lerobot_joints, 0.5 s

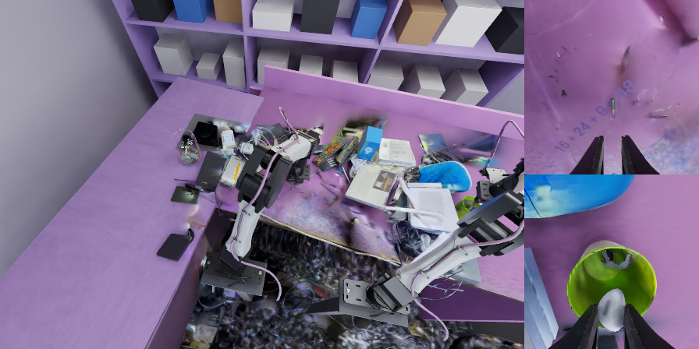R joints -43 130 122 -69 0 -39, 358 -569 103, 15 -15 -98, -8 -99 14, 16. L joints -24 119 88 -61 0 -28, 352 76 28, -2 1 -100, 8 -100 -1, 11. Camera -121 114 831, 52 10 -85, 18 -98 0
{"right_j1.pos": -43.5, "right_j2.pos": 130.5, "right_j3.pos": 121.8, "right_j4.pos": -69.1, "right_j5.pos": 0.2, "right_j6.pos": -39.4, "right_grip.pos": 18, "left_j1.pos": -23.6, "left_j2.pos": 119.2, "left_j3.pos": 88.4, "left_j4.pos": -60.5, "left_j5.pos": 0.2, "left_j6.pos": -28.1, "left_grip.pos": 13}

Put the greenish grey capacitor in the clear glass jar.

{"right_j1.pos": -43.6, "right_j2.pos": 131.1, "right_j3.pos": 120.4, "right_j4.pos": -66.8, "right_j5.pos": 0.3, "right_j6.pos": -39.5, "right_grip.pos": 0, "left_j1.pos": -23.6, "left_j2.pos": 120.7, "left_j3.pos": 85.5, "left_j4.pos": -56.0, "left_j5.pos": 0.2, "left_j6.pos": -28.2, "left_grip.pos": 11}
